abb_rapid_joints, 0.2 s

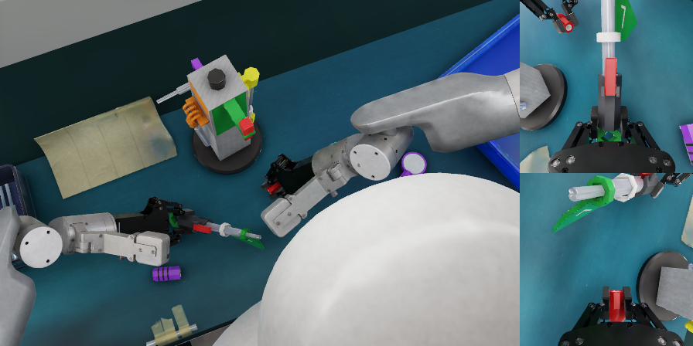R joints 82 47 -118 -122 23 27 16, 302 -26 67, 18 54 -82, 87 31 39, 15. L joints -24 61 53 -95 -9 -28 -56, 306 134 51, -8 -79 -60, -83 39 -41, 24. Camera 86 84 1034, 25 -10 -96, -37 -93 0
T_ROB_R: MoveAbsJ [82.2,47.3,-118.3,-122.2,23.3,27.3,16.1], vmax, fine, tool0;
T_ROB_R: g_MoveTo 15.0;
T_ROB_L: MoveAbsJ [-24.1,61.5,52.8,-95.4,-9.2,-28.1,-55.7], vmax, fine, tool0;
T_ROB_L: g_MoveTo 23.7;

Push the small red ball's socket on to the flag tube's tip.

T_ROB_R: MoveAbsJ [82.7,58.0,-122.0,-125.4,4.8,14.9,14.7], vmax, fine, tool0;
T_ROB_R: g_MoveTo 0.0;
T_ROB_L: MoveAbsJ [-22.4,63.2,53.8,-99.8,-19.4,-13.2,-57.8], vmax, fine, tool0;
T_ROB_L: g_MoveTo 0.0;
